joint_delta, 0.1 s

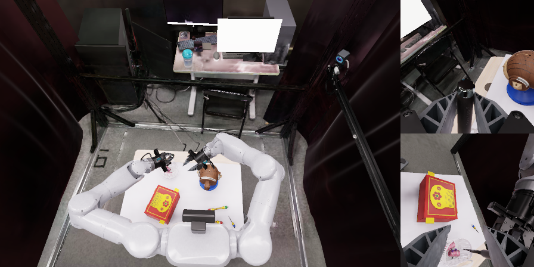R joints 15 -72 -42 -74 37 -52 28, 399 87 383, -31 76 -58, 37 65 66, 39. L joints -3 -18 33 -102 -55 -6 -12, 491 183 335, 61 -63 -48, -79 -51 -34, 19. Camera -105 -16 1518, 54 3 -84, 4 -100 -1

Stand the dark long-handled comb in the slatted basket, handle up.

R500500500500500500500501 L504457488554408551478481
